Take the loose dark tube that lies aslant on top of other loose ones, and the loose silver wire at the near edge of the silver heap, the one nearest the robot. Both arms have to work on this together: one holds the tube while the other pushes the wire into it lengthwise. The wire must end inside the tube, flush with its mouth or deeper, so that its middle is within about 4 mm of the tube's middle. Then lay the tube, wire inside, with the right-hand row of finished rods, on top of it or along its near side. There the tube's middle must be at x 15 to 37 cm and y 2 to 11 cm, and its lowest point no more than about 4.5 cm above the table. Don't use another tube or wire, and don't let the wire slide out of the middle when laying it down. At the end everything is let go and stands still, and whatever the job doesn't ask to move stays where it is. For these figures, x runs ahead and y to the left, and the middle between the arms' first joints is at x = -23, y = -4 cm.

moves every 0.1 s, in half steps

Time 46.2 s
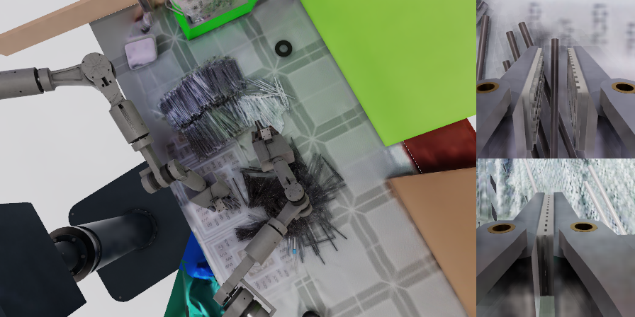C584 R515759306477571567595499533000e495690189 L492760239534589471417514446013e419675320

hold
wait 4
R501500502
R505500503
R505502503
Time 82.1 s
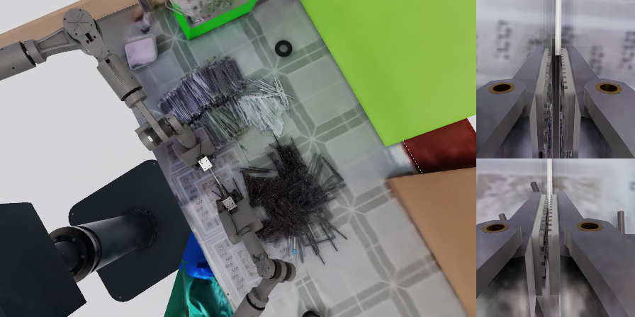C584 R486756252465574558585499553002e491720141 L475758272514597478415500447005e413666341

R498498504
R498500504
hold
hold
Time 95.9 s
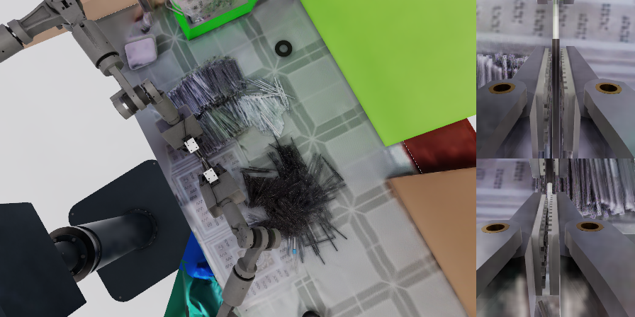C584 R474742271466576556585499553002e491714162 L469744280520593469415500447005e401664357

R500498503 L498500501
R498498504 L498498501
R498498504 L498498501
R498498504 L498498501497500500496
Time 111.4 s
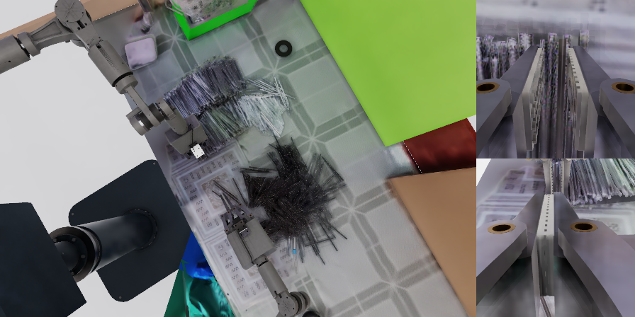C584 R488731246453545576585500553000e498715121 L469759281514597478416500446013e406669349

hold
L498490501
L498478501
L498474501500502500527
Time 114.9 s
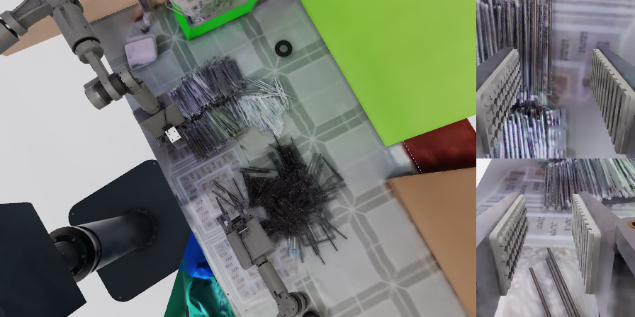C584 R488730246453545576585500553031e498715121 L456733288513597478415500447039e399658361

R500500500500500500515
hold
hold
hold
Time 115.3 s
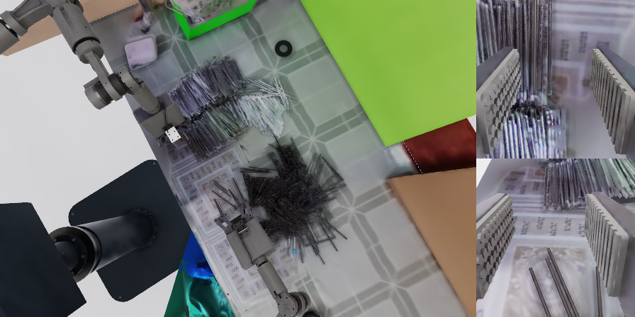C584 R488730246453545576585500553039e498715121 L456733288513597478415499447039e399658361

hold
hold
hold
hold
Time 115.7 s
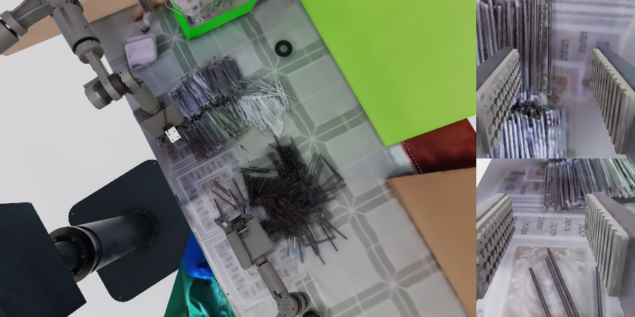C584 R488730246453545576585500553039e498715121 L456733288513597478415499447039e399658361

hold
hold
hold
hold
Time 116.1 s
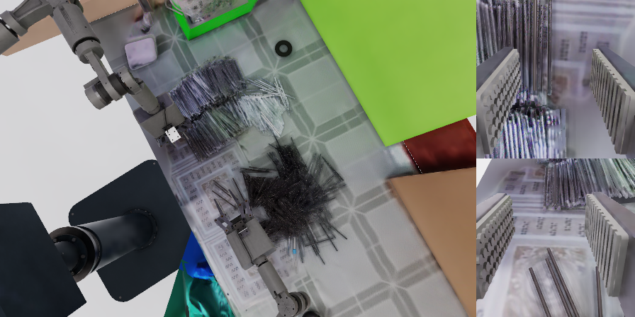C584 R488730246453545576585500553039e498715121 L456733288513597478415499447039e399658361

hold
hold
hold
hold
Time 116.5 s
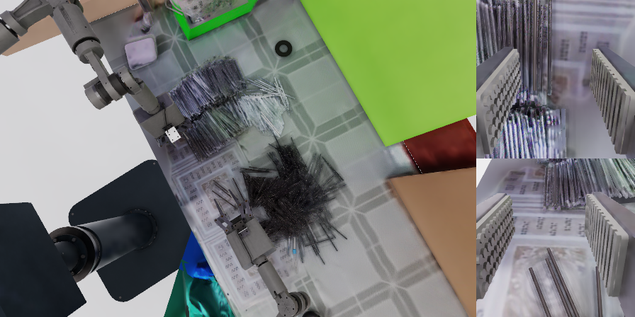C584 R488730246453545576585500553039e498715121 L456733288513597478415499447039e399658361

done
